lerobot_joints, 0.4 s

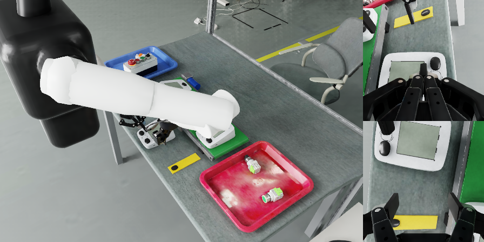R joints -70 -32 118 -111 49 0 43, 297 -109 74, 18 24 -95, 96 16 22, 76. L joints -27 26 -84 -108 -84 -4 -33, 233 -15 64, 30 -69 -66, -92 -3 -38, 0. Camera -60 -775 870, 37 62 -69, 86 -52 0
{"right_j1.pos": -70.3, "right_j2.pos": -32.5, "right_j3.pos": 117.8, "right_j4.pos": -110.7, "right_j5.pos": 48.6, "right_j6.pos": 0.4, "right_j7.pos": 43.2, "right_grip.pos": 87, "left_j1.pos": -26.7, "left_j2.pos": 26.0, "left_j3.pos": -84.0, "left_j4.pos": -107.9, "left_j5.pos": -84.3, "left_j6.pos": -4.2, "left_j7.pos": -33.2, "left_grip.pos": 0}

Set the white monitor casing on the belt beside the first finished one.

{"right_j1.pos": -66.0, "right_j2.pos": -30.9, "right_j3.pos": 116.7, "right_j4.pos": -112.7, "right_j5.pos": 50.0, "right_j6.pos": 9.1, "right_j7.pos": 45.6, "right_grip.pos": 88, "left_j1.pos": -27.1, "left_j2.pos": 26.4, "left_j3.pos": -85.2, "left_j4.pos": -113.6, "left_j5.pos": -90.4, "left_j6.pos": -1.8, "left_j7.pos": -51.9, "left_grip.pos": 0}
